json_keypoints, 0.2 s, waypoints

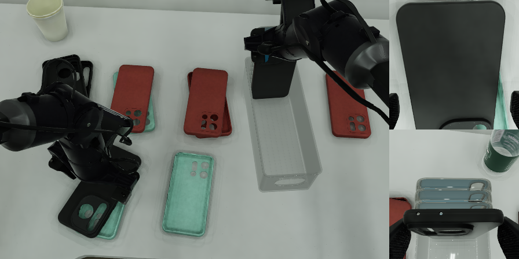R 512 -140 151, 58 8 -81, 15 -99 1, 78. L 279 156 33, -3 1 -100, -37 -93 1, 98. Camera 20 -28 691, 50 4 -86, 8 -100 0
{"right": {"points": [442.8, -150.2, 248.7, 505.1, -91.6, 151.2, 519.9, -188.9, 151.8]}, "left": {"points": [283.0, 155.0, 153.3, 257.1, 100.6, 33.8, 300.7, 210.8, 32.9]}}

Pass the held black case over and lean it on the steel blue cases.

{"right": {"points": [441.6, -150.2, 248.4, 504.4, -96.8, 150.8, 517.3, -183.7, 151.1]}, "left": {"points": [283.4, 155.4, 147.9, 256.2, 101.2, 28.3, 299.5, 212.9, 27.8]}}
